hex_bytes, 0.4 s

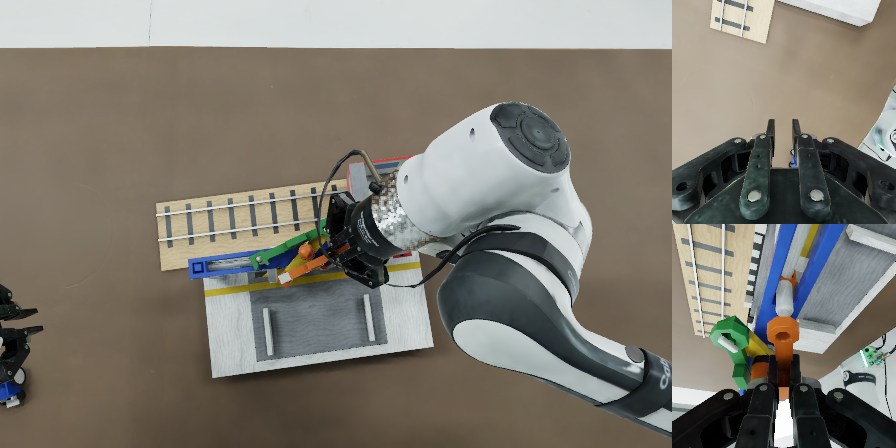R 2 644 55, -46 86 -20, 41 1 -91, 11. L -387 610 -36, -1 100 0, 39 1 -92, 20. Camera 873, 1 99 15, 100 -1 0

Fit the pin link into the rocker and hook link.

819801826800800800FDA800800800800800800C50
